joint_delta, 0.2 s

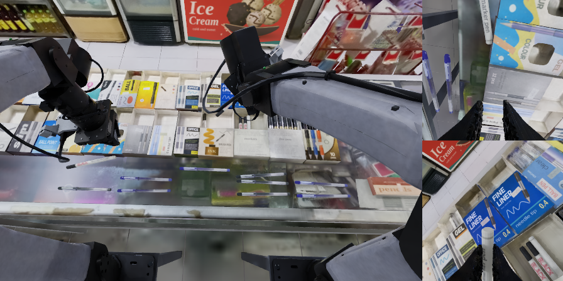R joints 28 101 70 -21 23 68, 429 -79 130, 67 -10 -74, -58 -69 -43, 11. L joints 8 96 69 -64 6 -90, 289 252 95, -1 -11 -99, 99 13 -2, 21. Camera 57 7 558, 45 1 -89, 2 -100 0

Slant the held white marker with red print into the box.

R485507513492480411489 L576458455527500578501
